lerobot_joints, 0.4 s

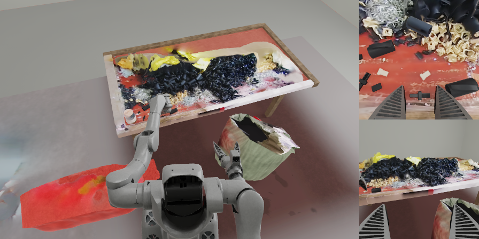R joints -125 5 13 -166 8 -22 8, 349 -272 235, 93 -1 -36, -1 -100 0, 119. L joints -2 -17 -7 -43 -28 60 50, 714 104 48, 41 11 -91, 26 -96 0, 58. Camera -194 24 1320, 55 -3 -83, -4 -100 1
{"right_j1.pos": -125.3, "right_j2.pos": 4.9, "right_j3.pos": 12.6, "right_j4.pos": -166.2, "right_j5.pos": 8.0, "right_j6.pos": -21.6, "right_j7.pos": 7.7, "right_grip.pos": 99, "left_j1.pos": -1.6, "left_j2.pos": -16.9, "left_j3.pos": -6.8, "left_j4.pos": -42.7, "left_j5.pos": -28.4, "left_j6.pos": 59.9, "left_j7.pos": 50.0, "left_grip.pos": 49}

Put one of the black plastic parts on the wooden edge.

{"right_j1.pos": -125.3, "right_j2.pos": 4.9, "right_j3.pos": 12.6, "right_j4.pos": -166.2, "right_j5.pos": 8.0, "right_j6.pos": -21.6, "right_j7.pos": 7.7, "right_grip.pos": 99, "left_j1.pos": 0.5, "left_j2.pos": -17.1, "left_j3.pos": -5.3, "left_j4.pos": -43.8, "left_j5.pos": -27.9, "left_j6.pos": 57.9, "left_j7.pos": 49.5, "left_grip.pos": 50}
